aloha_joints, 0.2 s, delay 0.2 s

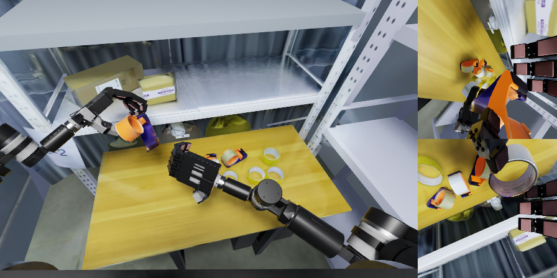R joints 136 -91 -148 -68 -65 -12 50, 570 56 238, 11 62 -78, 86 33 38, 66, tips -33 89 162, -8 167 191, -24 182 160, -23 199 131. L joints 27 46 148 74 -8 20 88, 650 277 420, -20 -96 18, -90 26 36, 55, tips -39 -88 165, 2 -173 180, -29 -185 151, -33 -186 110. Torso joints 25. Base. Camera 113 -3 932, 67 -1 -75, -1 -100 1
[0.475, 0.796, 2.578, 1.295, -0.136, 0.341, 1.533, 0.45, -0.039, -0.088, 0.165, 0.002, -0.173, 0.180, -0.029, -0.185, 0.151, -0.033, -0.186, 0.110, 2.379, -1.596, -2.584, -1.196, -1.138, -0.213, 0.872, 0.56, -0.033, 0.089, 0.162, -0.008, 0.167, 0.191, -0.024, 0.182, 0.160, -0.023, 0.199, 0.131, 0.025, 0.000, 0.000, 0.000]

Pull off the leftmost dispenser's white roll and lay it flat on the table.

[0.475, 0.796, 2.578, 1.295, -0.136, 0.341, 1.533, 0.43, -0.039, -0.088, 0.165, 0.002, -0.173, 0.180, -0.029, -0.186, 0.151, -0.033, -0.186, 0.110, 2.329, -1.740, -2.604, -1.033, -1.489, -0.397, 0.944, 0.56, -0.032, 0.089, 0.162, -0.008, 0.167, 0.192, -0.024, 0.181, 0.160, -0.023, 0.200, 0.131, 0.025, 0.000, 0.000, 0.000]
